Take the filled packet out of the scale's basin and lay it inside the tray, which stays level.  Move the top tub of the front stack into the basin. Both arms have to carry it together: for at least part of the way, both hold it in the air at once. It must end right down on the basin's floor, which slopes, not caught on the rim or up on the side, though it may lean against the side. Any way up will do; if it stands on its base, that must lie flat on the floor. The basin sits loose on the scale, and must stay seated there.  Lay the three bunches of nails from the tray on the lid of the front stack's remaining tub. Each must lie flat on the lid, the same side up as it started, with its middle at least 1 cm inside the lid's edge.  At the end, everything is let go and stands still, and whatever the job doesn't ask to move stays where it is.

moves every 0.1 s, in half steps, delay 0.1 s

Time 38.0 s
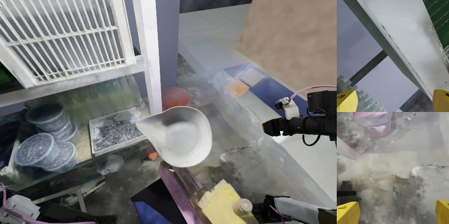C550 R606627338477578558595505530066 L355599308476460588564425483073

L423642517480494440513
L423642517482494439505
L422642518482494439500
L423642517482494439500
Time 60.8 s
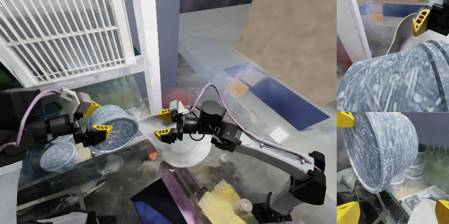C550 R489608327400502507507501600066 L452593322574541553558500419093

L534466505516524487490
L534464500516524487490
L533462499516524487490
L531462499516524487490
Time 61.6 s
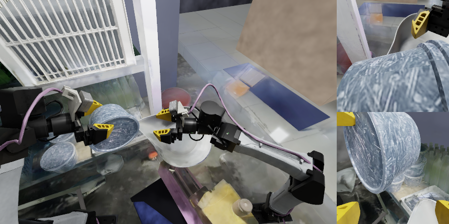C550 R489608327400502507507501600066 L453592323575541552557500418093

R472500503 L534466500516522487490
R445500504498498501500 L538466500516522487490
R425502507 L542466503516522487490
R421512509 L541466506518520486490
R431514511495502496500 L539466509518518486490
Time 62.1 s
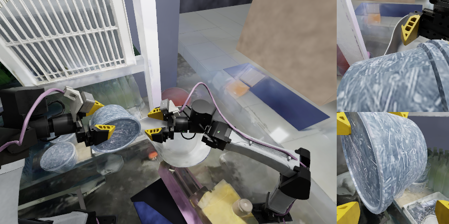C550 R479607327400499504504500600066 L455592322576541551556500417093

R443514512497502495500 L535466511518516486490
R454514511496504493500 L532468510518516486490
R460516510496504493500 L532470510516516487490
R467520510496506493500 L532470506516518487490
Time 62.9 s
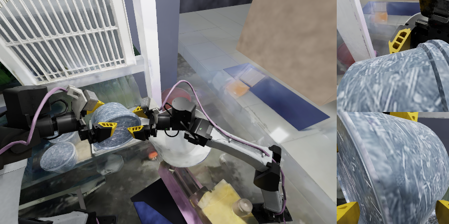C550 R466606328400499503503501600066 L454593325572542556560504420093

R490520503497504495500 L546462489515530481490
R490520503497504495482 L546462489515530481490
R490520503497504495482 L546462489515530481490
R489520501498504496484 L548462488515530481490
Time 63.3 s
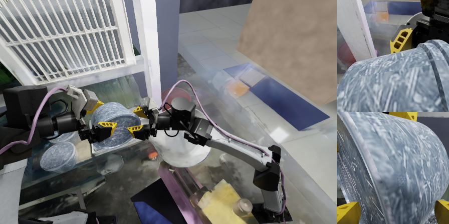C550 R466606329400500504504501600061 L454593325571542557561504421093

R489518497498502496491 L554460483515534481490
R488518495496500497492 L554460483514536479490
R488518495496500497492 L555460480516536478490
R488518495498500496492 L555460480516536478490
R508494494502502504490 L570468486510536481490
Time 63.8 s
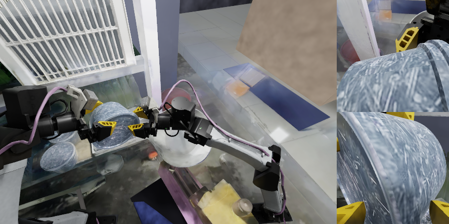C550 R466607329400500504504501600056 L453594326569543558563504422093

R529470494504504512490 L583476491507536483490
R546446494507504519490 L595482496504536482490
R545438492510504520494 L593480497503538480490
R558434499510506520495 L605474502504540478490
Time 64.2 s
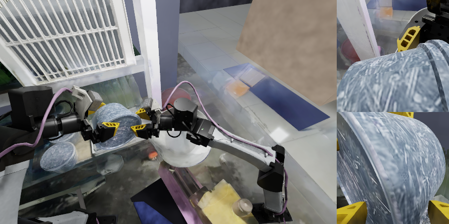C550 R469608329400501505505501600053 L456595326568545558563505423093

R569434502511508521495 L618474506507540478490
R583436504511510521505 L631472509507540478490
R588432504511510521500 L637466508509540477490
R587428502514510522500 L635460504510540477490
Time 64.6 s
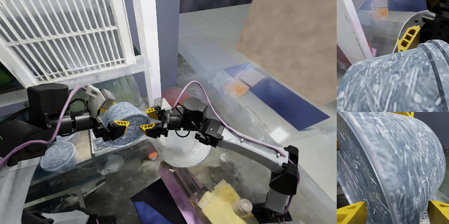C550 R478609331400503508508502600052 L464596328570545555560505420093

R586426500515510524500 L634456502510538477490
R586426500515510524500 L633454500512538476490
R586428500516508523500 L632452499512536476490
R562428497516506523500 L610452495512534476490
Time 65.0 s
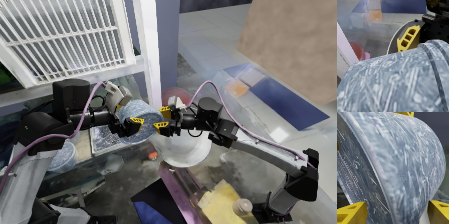C550 R489609333401504513513503599052 L476596331572545552556504417093

R556428495516506523500 L606452492512534476490
R554428495516506523500 L603452489512532476490
R557432493516504523500 L606452488512532476490
R547432491516504521500 L595454487512532476490
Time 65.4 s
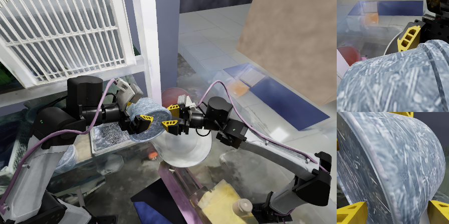C550 R497609335401503516516502599052 L483595333574545550554504416093

R540432490516504521500 L589454485512532476490
R536432490516502521500 L587454484512532476490
R539434489516502521500 L588454483513532477490
R537436490516502521500 L587454482513530477490
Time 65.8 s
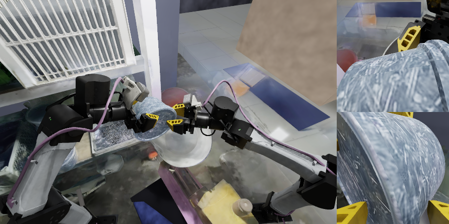C550 R501608336402503518518502598052 L487595334575544549553504415093

R536436488516502521500 L585456481511530478490
R534438487517502520500 L582456480511530478490
R534438487517502520500 L582456480511530478490
R527440486515502519500 L577458478511530478490
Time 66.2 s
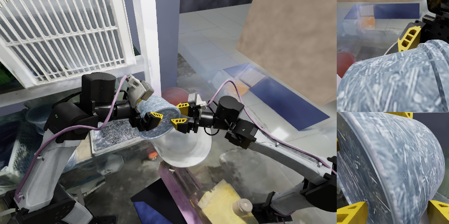C550 R504608337402502519519502598052 L490594335576544548552504415093

R521444484514500518500 L571460476509528479490
R517444485514500518500 L566462475509528479490
R514446484514500518500 L566462475509528479490
R514446484514500518500 L564464476509528479490
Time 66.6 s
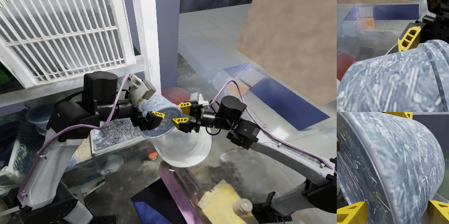C550 R506607337402501519519502598052 L491594335576543548552505414093

R514446484514500518500 L564464476509528479490
R514446484514500518500 L564464476509528479490
R514446484514500518500 L564464476509528479490
R531456486510500511538 L561452479513526477490
R545466488505500504538 L556440482518522475490
R575474484500502500523 L553430484523520475490
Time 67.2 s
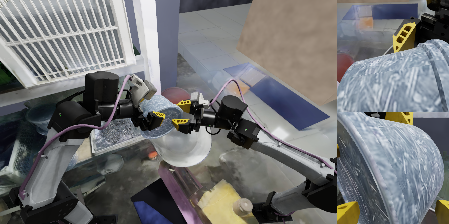C550 R506605336402499519519500598077 L493595335577544546550504413093

R595486482495502496500 L536414490530516471490
R585502485494504492500 L527406495533512472490
R582512484492506489500 L531404495537514472490
R581522483490508485500 L538402491540518473490
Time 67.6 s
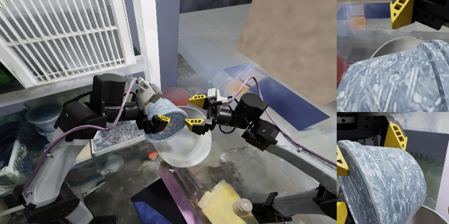C550 R518599335402496521521499598089 L496596333579545542546502411093

R593528483489512483500 L544400493543520471490
R575524488491510487500 L542400494542520472490
R577524487492514484500 L555408489542526472490
R579530488490518480500 L566416484540532473490
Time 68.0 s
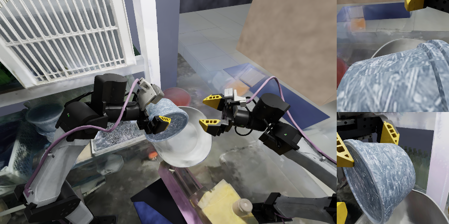C550 R530597333404500526526500596089 L498596333579545542544506410093

R592538490488524477500 L577424478541536474490
R577536492490520480500 L570420479538534473490
R578538493488522481500 L569424477538536473490
R580546499486526478500 L565424477537536472490
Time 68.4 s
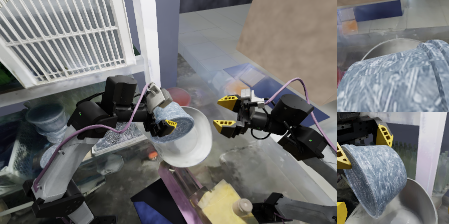C550 R542596331406505534534501594089 L504600331582546535535508407093

R594548503484532474500 L564428476540538473490
R601548499483534475500 L561438475537540472490
R603544498482534473500 L562450477537542472490
R591540498484530477500 L560458480534538474490
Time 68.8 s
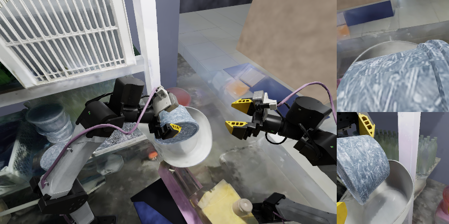C550 R555600332413515547548503588089 L509602330584546528525512404093

R588546499481530476500 L552472482533536476490
R587556502477532474500 L543476480530536475490
R572552501479526477500 L539464480531534473490
R577552501478528475500 L531454477532532470490
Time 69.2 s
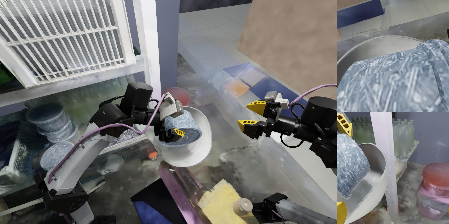C550 R568603334424526559562504578089 L513612330585550520516513402093

R581556500475528474500 L526438473533530467490
R572550499479526477500 L525422471532530463490
R574554500476526476500 L519414467532526463490
R577560501474528475500 L516408465532526461490
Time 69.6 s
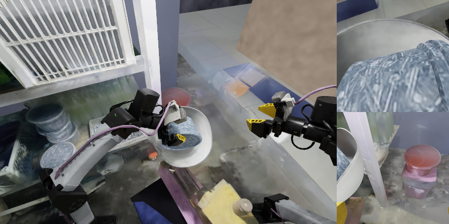C550 R580608336437539567574504567089 L516622332584552516510513401093

R570552500477524478500 L513402464532524461490
R574554500477526478500 L511412465527522466490
R579554495475528477500 L510430468521520471490
R570546495478524480500 L509434470517518473490
